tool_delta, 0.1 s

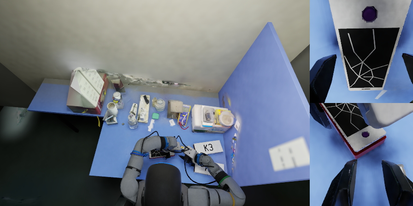R 175 967 201, -69 62 38, 48 0 88, 30. L 68 990 221, -11 99 -2, 12 -1 -99, 81. Camera 1026, 1 87 50, 100 -2 0

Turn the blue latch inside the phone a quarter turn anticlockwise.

L498500503501499500501
